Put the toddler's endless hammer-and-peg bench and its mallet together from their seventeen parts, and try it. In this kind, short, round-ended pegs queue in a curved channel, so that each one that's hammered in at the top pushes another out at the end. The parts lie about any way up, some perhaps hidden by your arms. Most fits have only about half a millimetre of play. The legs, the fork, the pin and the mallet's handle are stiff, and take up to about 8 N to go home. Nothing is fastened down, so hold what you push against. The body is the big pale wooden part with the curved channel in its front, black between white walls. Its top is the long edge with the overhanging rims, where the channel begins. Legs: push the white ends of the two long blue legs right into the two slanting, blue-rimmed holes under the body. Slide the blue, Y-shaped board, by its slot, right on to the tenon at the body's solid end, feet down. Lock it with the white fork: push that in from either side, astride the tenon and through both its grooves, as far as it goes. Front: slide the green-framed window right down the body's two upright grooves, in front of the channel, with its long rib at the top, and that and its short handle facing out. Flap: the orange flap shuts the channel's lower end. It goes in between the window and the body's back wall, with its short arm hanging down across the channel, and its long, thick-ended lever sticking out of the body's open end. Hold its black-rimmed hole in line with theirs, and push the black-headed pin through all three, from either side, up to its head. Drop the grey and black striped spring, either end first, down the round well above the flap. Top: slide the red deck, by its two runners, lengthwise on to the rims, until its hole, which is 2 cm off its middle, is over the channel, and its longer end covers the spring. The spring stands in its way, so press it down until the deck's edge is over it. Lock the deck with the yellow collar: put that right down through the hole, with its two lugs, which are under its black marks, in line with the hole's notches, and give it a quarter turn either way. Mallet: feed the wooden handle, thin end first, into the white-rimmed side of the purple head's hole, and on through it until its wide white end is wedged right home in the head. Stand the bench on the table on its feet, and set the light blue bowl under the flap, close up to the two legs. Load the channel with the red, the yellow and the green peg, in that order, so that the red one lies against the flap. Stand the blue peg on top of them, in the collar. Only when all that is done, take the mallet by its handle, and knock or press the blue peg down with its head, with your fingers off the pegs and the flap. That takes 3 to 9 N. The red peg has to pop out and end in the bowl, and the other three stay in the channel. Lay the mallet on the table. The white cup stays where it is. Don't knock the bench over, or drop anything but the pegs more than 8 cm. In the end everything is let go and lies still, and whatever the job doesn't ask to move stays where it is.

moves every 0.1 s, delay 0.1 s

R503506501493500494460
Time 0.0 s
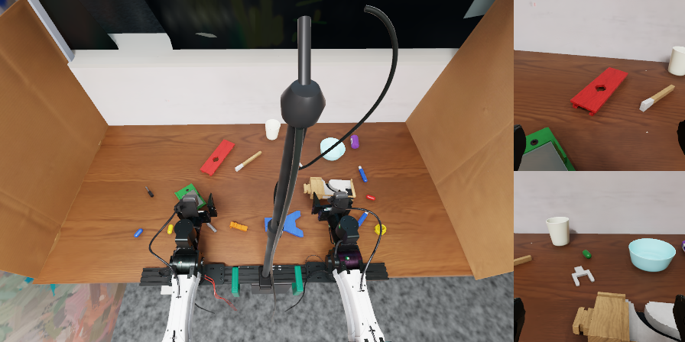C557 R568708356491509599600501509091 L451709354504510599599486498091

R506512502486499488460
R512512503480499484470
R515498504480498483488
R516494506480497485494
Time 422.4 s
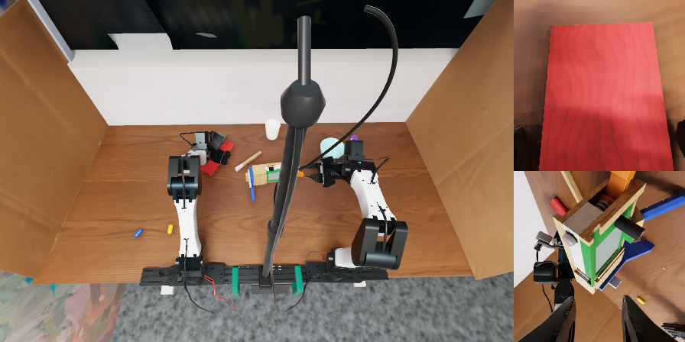C557 R549701373432561541513564425027 L462749434535570562588499452090

L500503498
L500503498499500500463
L500503498499500500463
L500502498499500500481
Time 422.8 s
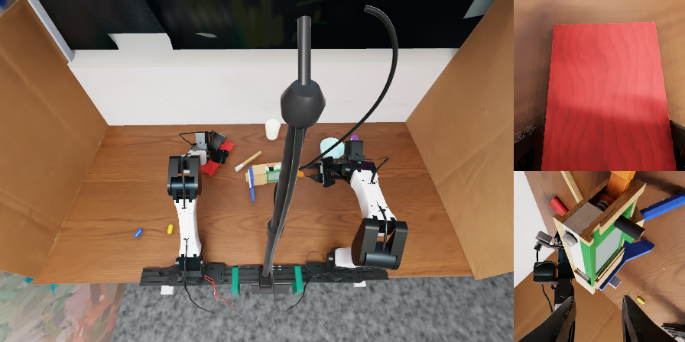C557 R549701373432561541513564425027 L462749434534570562588499452066

L500503498499500500487
L500502498499500500487
L500502498499500500487
L500502498
L500502498
L500502498
L500502498
L500502498
L500502498
L500502498
L500502498
L500502498
L500502498
L500502498
L500502499
L500502499
R500501503509489497520 L501485499501502501490
R499502506518479495520 L502469498502504502490
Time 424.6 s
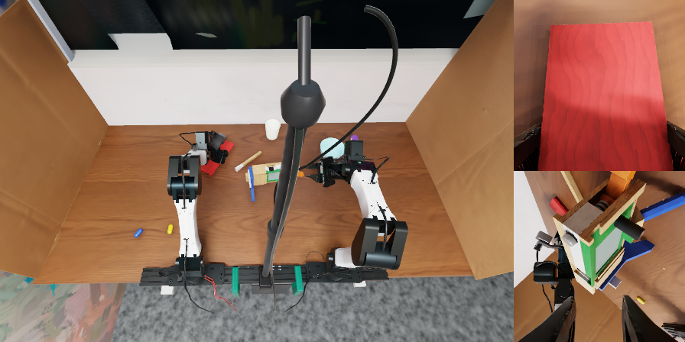C557 R549702373432561540514565426037 L462749434534571562588499452066

R499504511524472495509 L505447493505514505490
R500501516529469496500 L509428489510523507490
R503499520532469498500 L512407487517531508490
R505499521535470500500 L514389487524536507490
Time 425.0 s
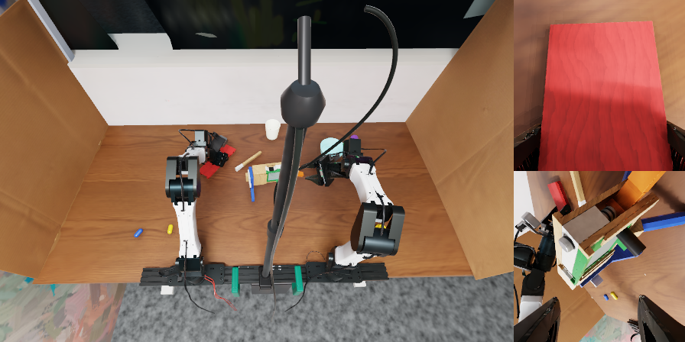C557 R549706377423557531535577446047 L464746422539579547580496440066

R506500522534474502500 L513376485530538505490
R507501522533477504500 L511372484533538503490
R501502521525483505500 L510380475532536502490
R496504519518488505500 L511390469530535502490
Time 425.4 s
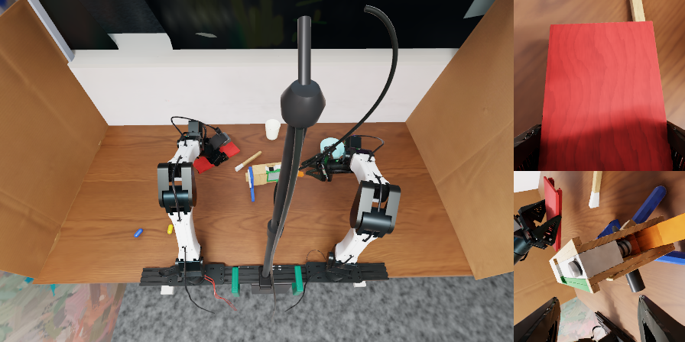C557 R550710383415547525542588477047 L468721411552576539555506416066

R488501514512493504500 L511402461527532502490
R482499509507497503500 L510410457525529502490
R484498503502498503500 L509436451515522504490
R489500495496499503500 L508459449506517506490
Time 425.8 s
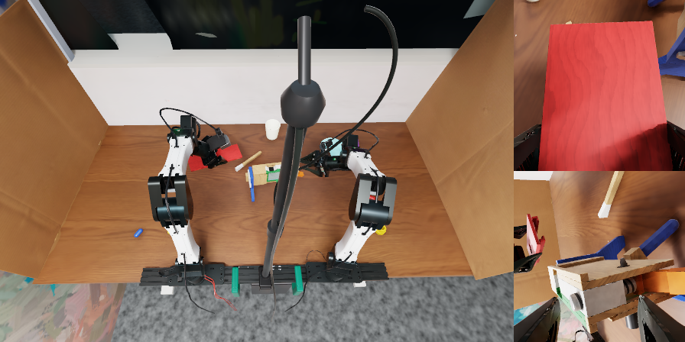C557 R547711388414543526542590491047 L471704392560575527530510405066

R496499495497500503500 L509486454496509508490
R497499495498500502500 L510509458488503510490
R497499495498500502500 L521507475493503507490
R497499495 L530496489500503503490
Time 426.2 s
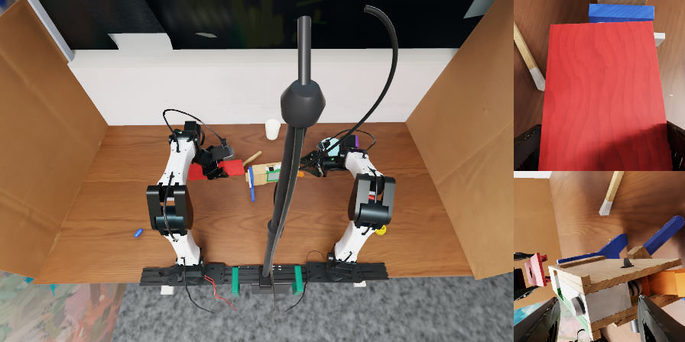C557 R547712388414543526542590489047 L475709376555583508521496402066

R497497496 L524485500505502499490
R498496498 L513482504506500498490
R498496499 L503482507507499498490
R499497499 L501481508508499498490
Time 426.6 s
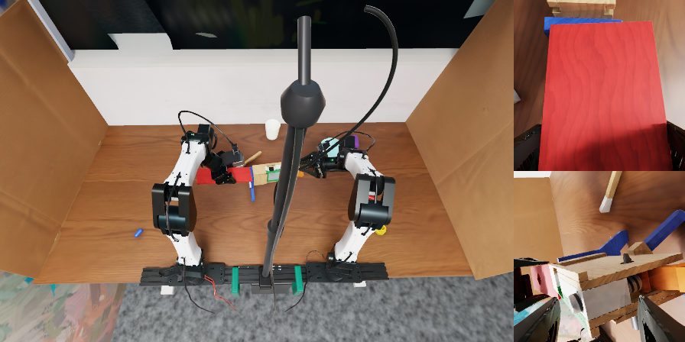C557 R546711387413542525540591487047 L481710374554584505519494402066

L501481508508499498490
L501481508508499498490
L501482506507499498490
L501483506507500498490
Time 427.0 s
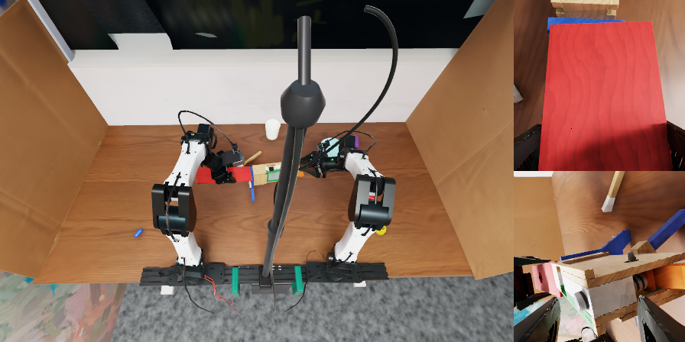C557 R546711387413542525540591488047 L481708375554584507519496402066

L502486505505500498490
L502491504503500498490
L502495503
L501497501
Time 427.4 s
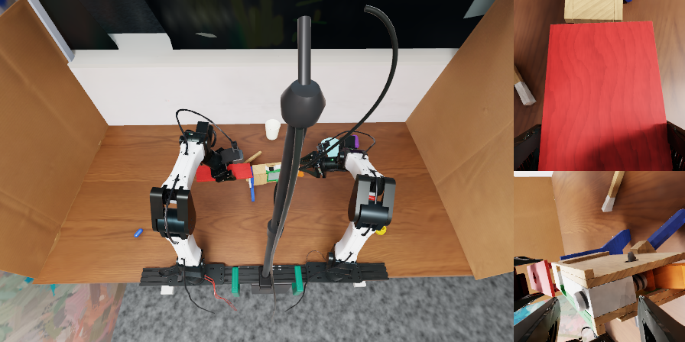C557 R546711387413542525540591488047 L481706376555583511519500402066

L501498501
L500498501
hold
hold
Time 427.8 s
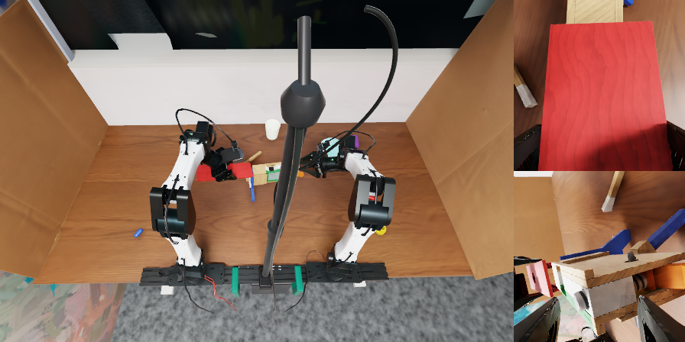C557 R546711387413542525540591488047 L482705376555583511519500402066

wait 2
R498501500 L504500501499500501490
R497501500 L509500502499500503490
R496500500 L510501502
R496499500 L509506500498500503490
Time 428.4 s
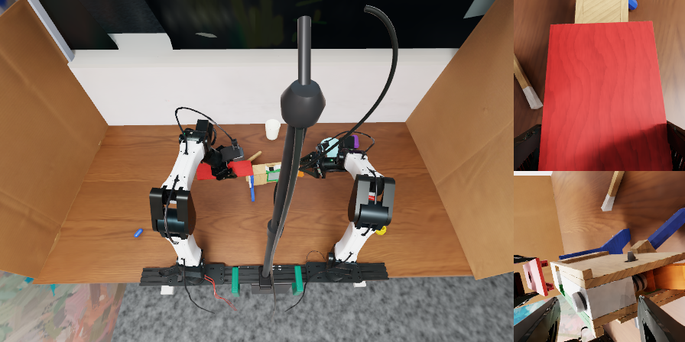C557 R545711387413542525540591488047 L483703377556582513519502402066

R497499500 L504510500497499502490
L502512501497500502490
L501514500497500503490
L501516500497500503490
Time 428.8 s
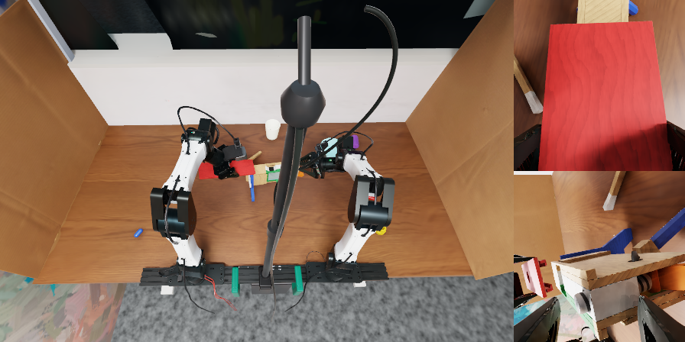C557 R544711387413542525540591488047 L484703377556582513520502402066

L500518500497500503490
L500519499496500503490
L500521497494500503490
L500523497494500503490
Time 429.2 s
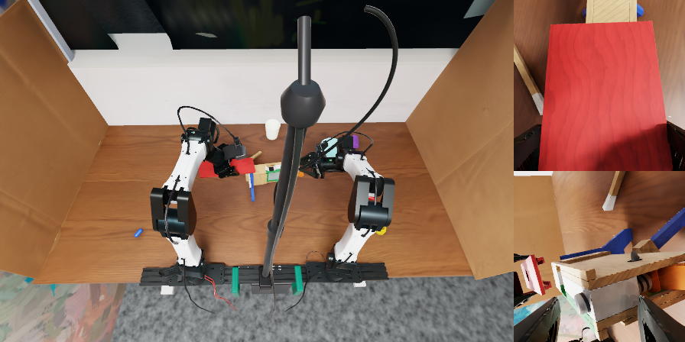C557 R544711387413542525540591488047 L484702379556582515520505402066

L500523496494500503490
L501523495493500503490
L501523494493500503490
L501523494493500503490
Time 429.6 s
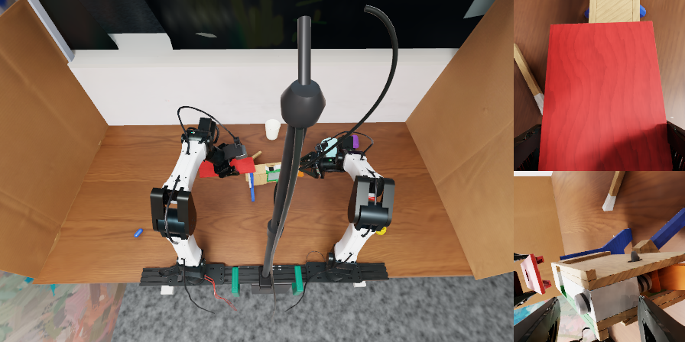C557 R544711387413542525540591488047 L484702379556581516520506402066

L501523494493501503490
L501523494493501503490
L500519496494501503490
L499515496495500503490
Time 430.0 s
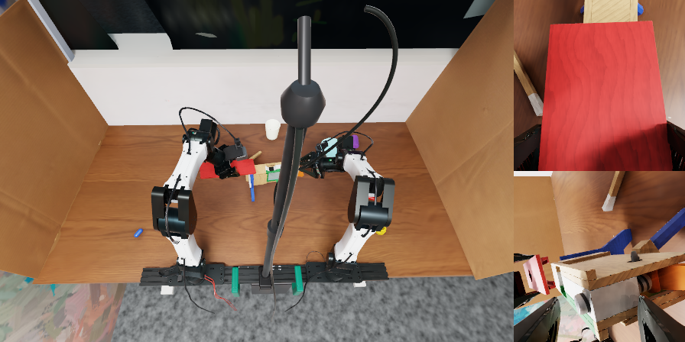C557 R544711387413542525540591488047 L484704379556582514520504402066

L499515497496500503490
L499515497496500503490
L499514497496501503490
L498513497496501503490
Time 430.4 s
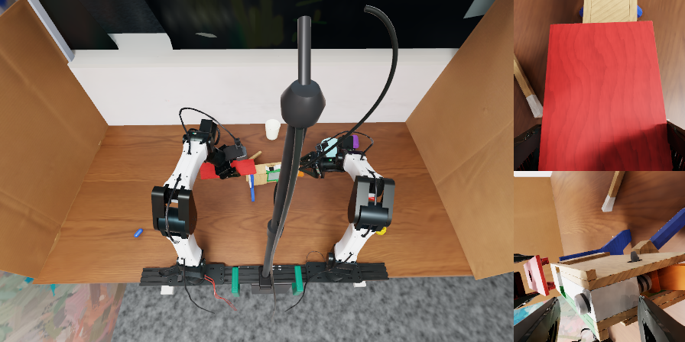C557 R544711387413543525541590488047 L485704379557581514520502402066

L498513497497501504490
L498513497497501504490
L497513497497501504490
L497513497497501504490
L497513497497501504490
L497513497497501504490
L497513497497501504490
L497513497497501504490
L496519497496501507490
L496526497495501510490
L496525498495501510490
L495524498495501510490
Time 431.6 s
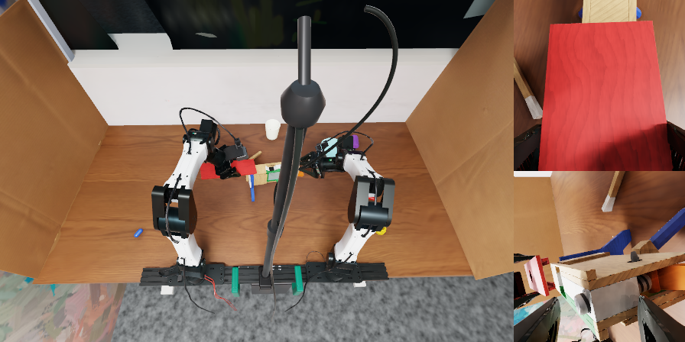C557 R544711387413543526541590488047 L485705379557581513520502402066

L496519497496501507490
L496514496497502505490
L497516496497503502490
L498517497497504499490
L499518498498505496490
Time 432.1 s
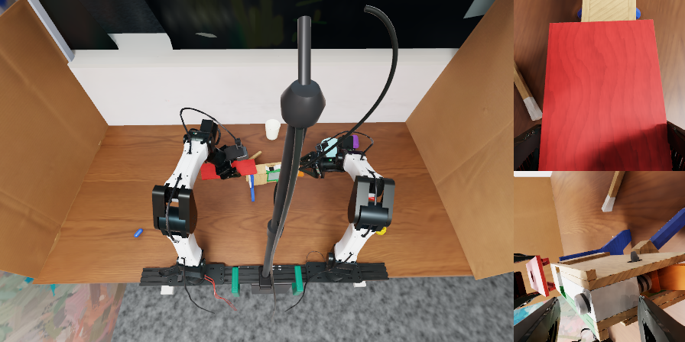C557 R544711387413543525541590488047 L486705379559580512520501402066

L500519498498506495490
L502518498499506496490
L503516498499505496490
L505513498499504499490
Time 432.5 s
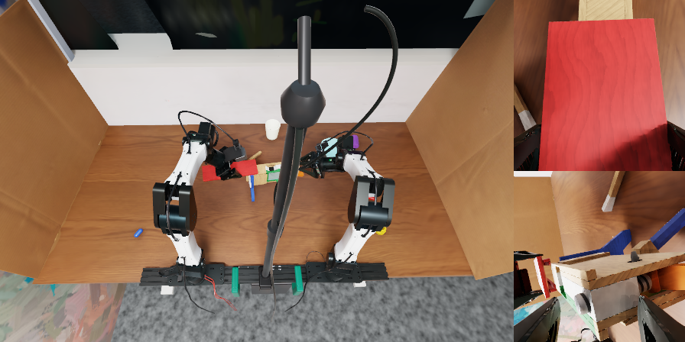C557 R544711387413542525541591488047 L487707379566574511516500401066

L506510497499503501490
L504510497499502502490
L502510498498502503490
L500510498498501503490
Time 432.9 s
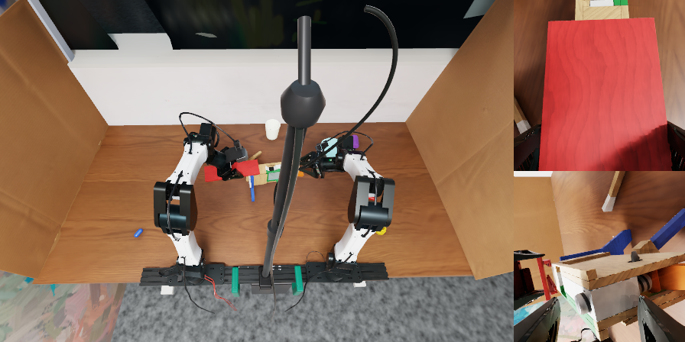C557 R544711387413542525541591488047 L489707379567573510514500401066

L500510498498501503490
L500509498498501503490
L500509498498501504490
L500509498498501503490
L500509498498501503490
L500509498498501503490
L500509498498501503490
L500509498498501503490
L500509498498501503490
L500509498498501503490
L483505497499500502490
L467501495500500501490
L470501496
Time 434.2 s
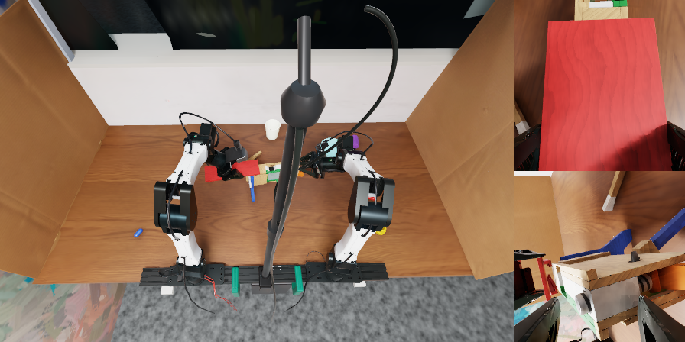C557 R544710387412541525539591488047 L487707378568573509514499401066

R501502501 L477501499
R501502501 L487500501
R501502501 L489500501
R501502501 L491499500500498506490
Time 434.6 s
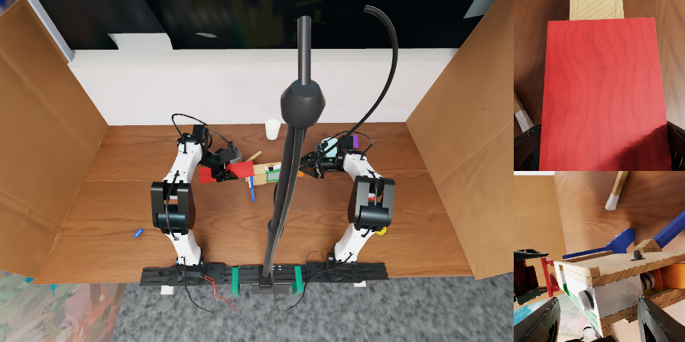C557 R544710387412541525539591488047 L483708378568573509513500401066

R501502501 L494496499499497509490
R501502501 L498493500500496512490
R501502501 L503485502502496510490
R501502501 L505481503502496511490
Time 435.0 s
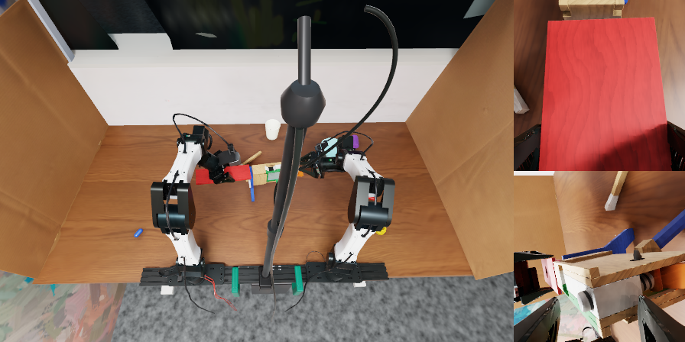C557 R544711387413542525540591488047 L480710376559580507515497401066

L504482502502495512490
L503484502503496509490
L502486503503497505490
L502487503503497502490
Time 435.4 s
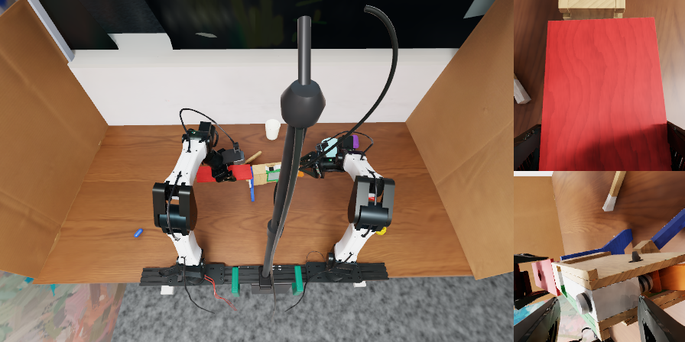C557 R544711387413542525540591488047 L481709376551586507517498401066

L502487503503498501490
L502487503503498501490
L502487503503498501490
L502488503503498500490
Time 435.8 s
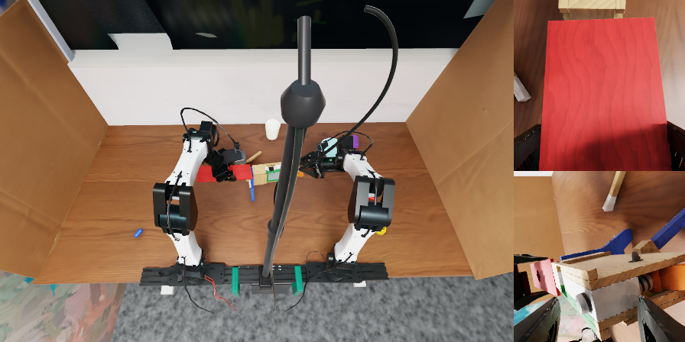C557 R544711387413542525540591488047 L481708376549587507518498402066

L501489503503499499490
L501490502503499498490
L502490502503500498490
L503491500503501497490
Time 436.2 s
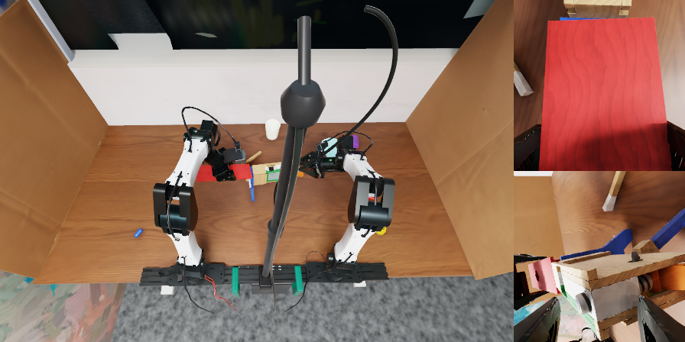C557 R544711387413542525540591488047 L481708376547588508520498402066

L503491500503501497490
L503494499502501497490
L503497500
L503499500
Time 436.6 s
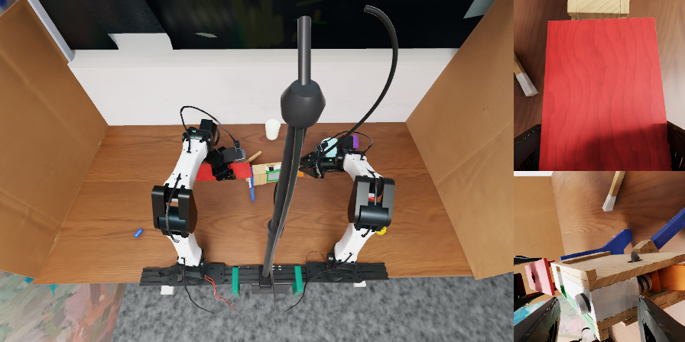C557 R544711387413542525540591488047 L481706376548587510520500402066

L503500500
L502501500
hold
hold
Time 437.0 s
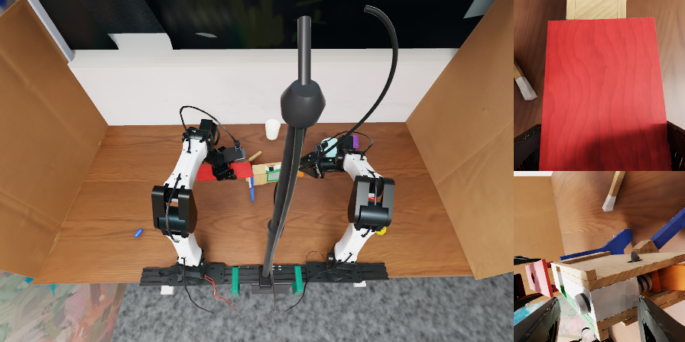C557 R544711387413542525540591488047 L481705376550586510519500402066

hold
hold
hold
hold
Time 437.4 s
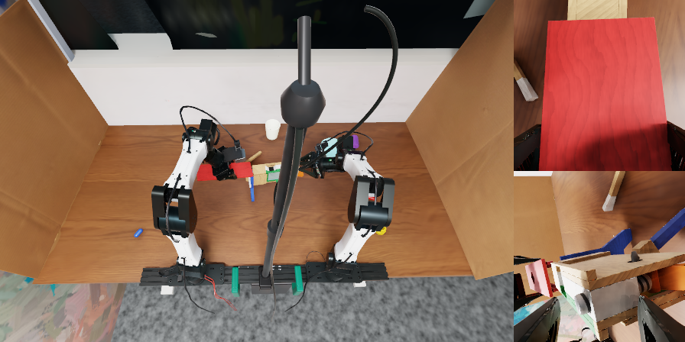C557 R544711387413542525540591488047 L482705376550586510519501402066

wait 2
L503500500498500504490
L507499501498500507490
L508499503498499507490
L506502504498498505490
L500509504496497504490
L498511503496497503490
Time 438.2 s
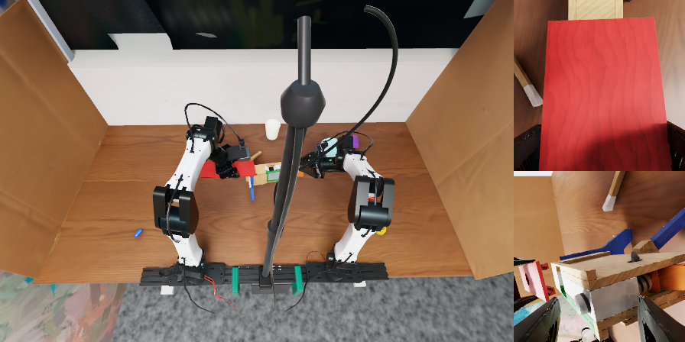C557 R544711387413542525540591488047 L484703377547588511517503402066

L498512503496497503490
L498513504496497503490
L498514504496497503490
L498515504496498503490
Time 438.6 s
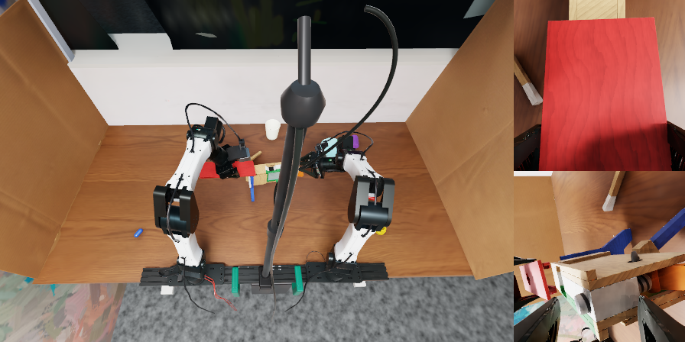C557 R544711387413542525540591488047 L484703377547588511517503402066

L498516504496498503490
L498518504496498503490
L499517503496498503490
L499518501495498503490
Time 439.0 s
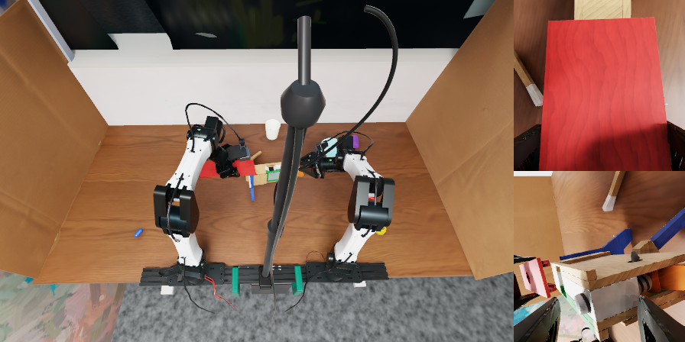C557 R544711387413542525540591488047 L485703378547587512517505402066

L499518500494498503490
L498518499494498503490
L499518499494498503490
L499518499494498503490
L498518499494498503490
L498517499494498503490
L498517499495499504490
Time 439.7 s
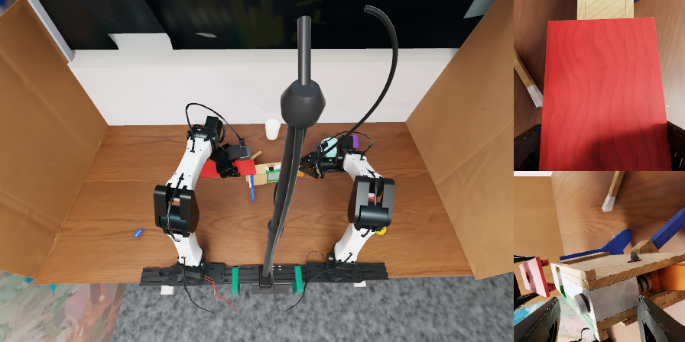C557 R544711387413542525541591488047 L485704378548587512518504402066

L497516499495499504490
L497515499496499504490
L497515499496500504490
L496515499497500504490
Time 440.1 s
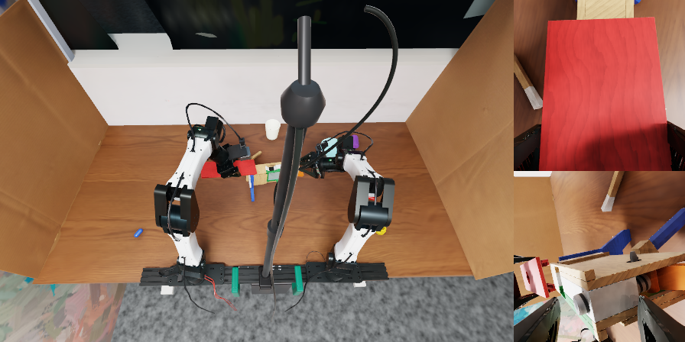C557 R544711387413543525541590488047 L485704378549587512519502402066

L496515499497500504490
L496515499497500505490
L496515499497500505490
L496514499497500505490
L496514499497500505490
L496514499497500505490
L496514499497500505490
L495520500496500506490
L494526500495499507490
L494525500495499506490
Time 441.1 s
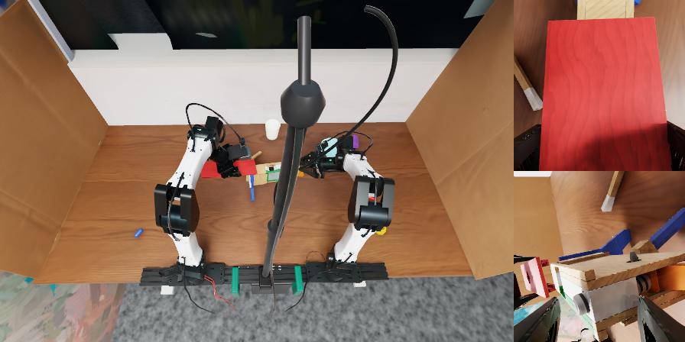C557 R544711387413543525541590488047 L486704378549586511519502402066

L494523499496499507490
L494517498496500505490
L495511497497501503490
L496511498498502500490
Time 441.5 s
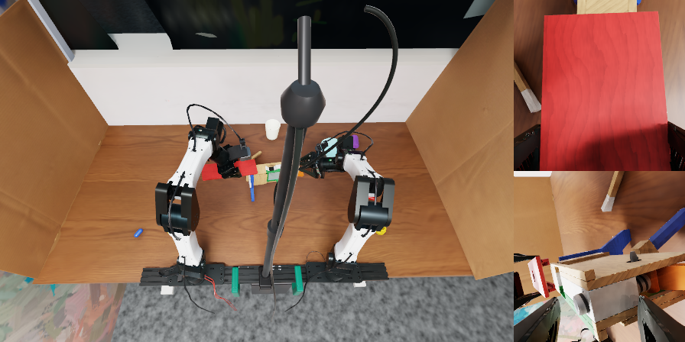C557 R544711387413543525541590488047 L486706379550586511519501402066

L496513498498503497490
L498514499499504494490
L499514499499505493490
L501512499499505494490
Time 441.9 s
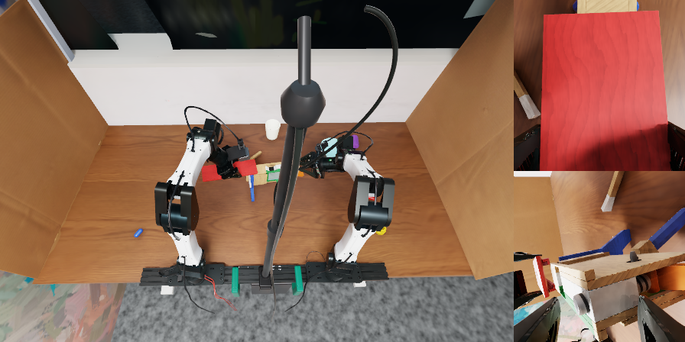C557 R544711387413543525541590488047 L486707379556582510518500402066

L503511499499504495490
L506509498499503497490
L508507497499503499490
L506507496
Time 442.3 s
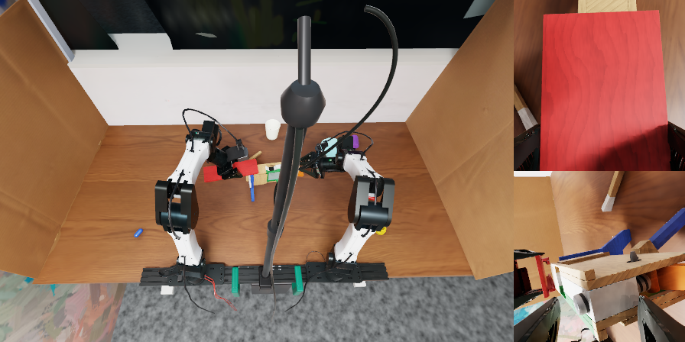C557 R544711387413543525541590488047 L487708380561579509516500401066

L504507496499502502490
L502507496498502502490
L502507496498502502490
L502507496498502502490
L502507496498502502490
L502507496499502502490
L502507496498502502490
L502507496498502502490
L502507496498502502490
L502507496499502502490
L502507496499502502490
L502507496498502502490
L496503497499501502490
L489500498500500501490
L485500497
L482499497
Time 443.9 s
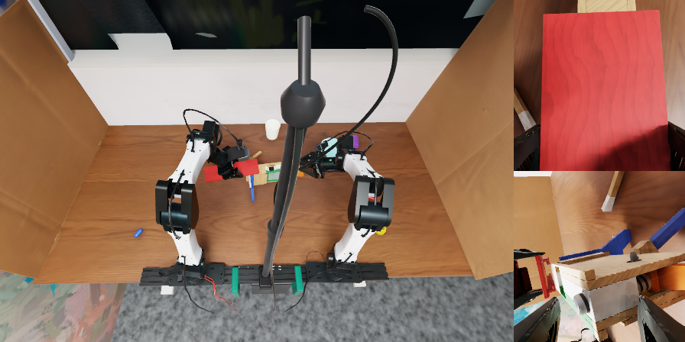C557 R544711387412541525540591488047 L488708380562578509515500401066

L479499497
R501502501 L477498497
R502502501 L483497496500499506490
R502502501 L489495495500499511490
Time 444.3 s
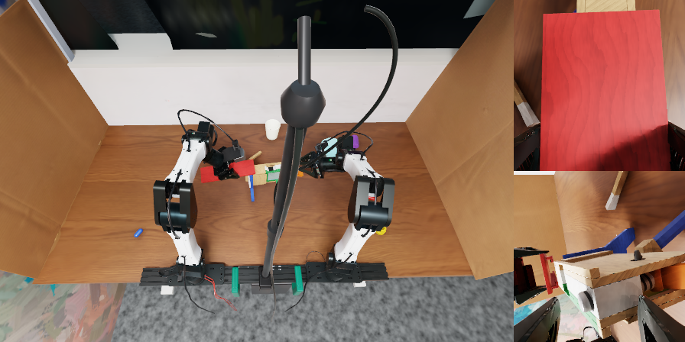C557 R544711387412541525539591488047 L484708379562578508515499401066

R501502501 L492493495499498515490
R501503500 L491493496499497519490
R502503500 L492494496499496519490
R501503500 L492495496499496518490
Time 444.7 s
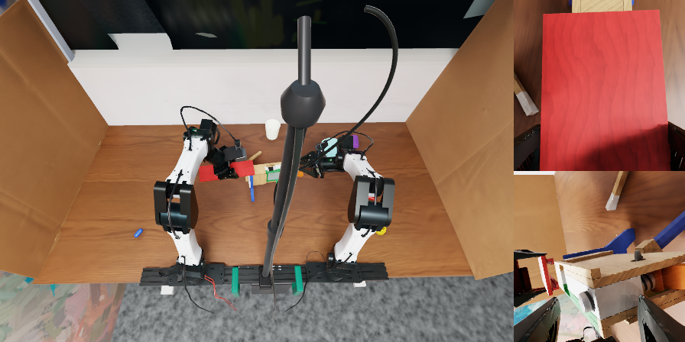C557 R544711387412541525539591488047 L484706378552585508516499401066

R501502500 L491497496499496514490
L490499497499497510490
L490501497500498508490
L490501497500499507490
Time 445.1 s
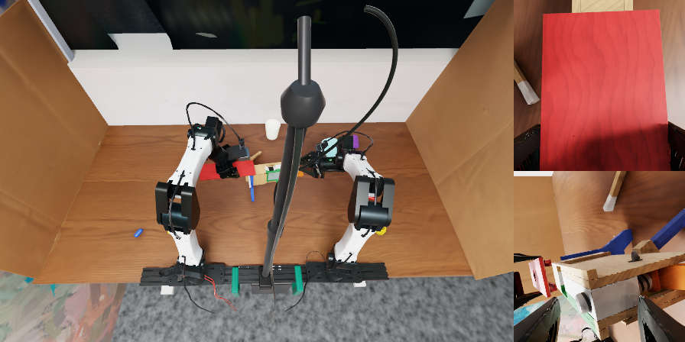C557 R544711387413542525540591488047 L484705378547588508518500402066

L490501497500499507490
L490501497500499507490
L490501498500499507490
L491502498500500506490
L491502498500500505490
